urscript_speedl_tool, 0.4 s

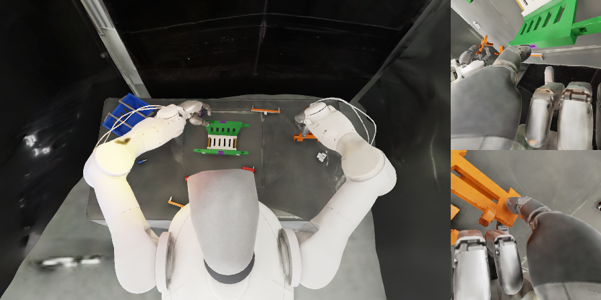R 345 1120 456, 22 92 -33, 0 -34 -94, 4, tips -41 -87 193, -41 -97 192, -25 -77 96, -5 -80 91, 13 -87 82. L -80 1072 509, 53 84 -8, -2 11 99, 34, tips -47 74 196, -45 117 197, -25 77 98, -4 79 93, 14 85 83. Camera 1210, 0 95 32, 100 0 0

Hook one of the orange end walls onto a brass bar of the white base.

speedl(in_tool([-0.160, 0.024, -0.119, -0.44, -0.70, 0.01]), a=5) # right
rq_move(255) # right
set_thumb([0.000, 0.000, 0.000]) # right
set_index([0.000, 0.000, 0.000]) # right
set_middle([0.000, 0.000, 0.000]) # right
set_ring([0.000, 0.000, 0.000]) # right
set_little([0.000, 0.000, 0.000]) # right
speedl(in_tool([-0.020, -0.072, -0.117, -0.16, -0.60, -0.55]), a=5) # left
rq_move(180) # left
set_thumb([0.003, 0.005, -0.002]) # left
set_index([0.001, -0.003, -0.001]) # left
set_middle([0.000, 0.000, 0.000]) # left
set_ring([0.000, 0.000, 0.000]) # left
set_little([0.000, 0.000, 0.000]) # left
